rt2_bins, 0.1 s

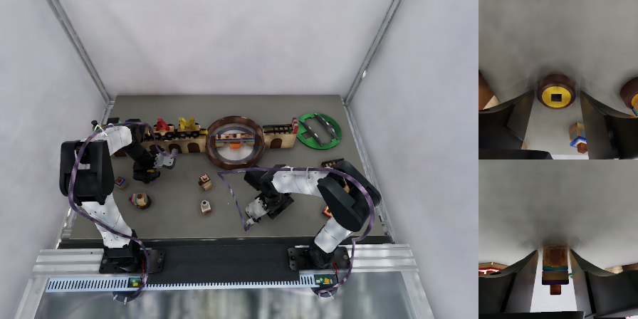R 215 -207 14, 16 -21 -96, 81 59 0, 45. L 326 302 20, -2 -25 -97, -100 5 1, 65. Camera -184 -23 902, 54 -2 -84, -2 -100 2

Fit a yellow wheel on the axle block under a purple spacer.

0 128 128 128 128 128 128 201 128 128 128 128 128 128 141
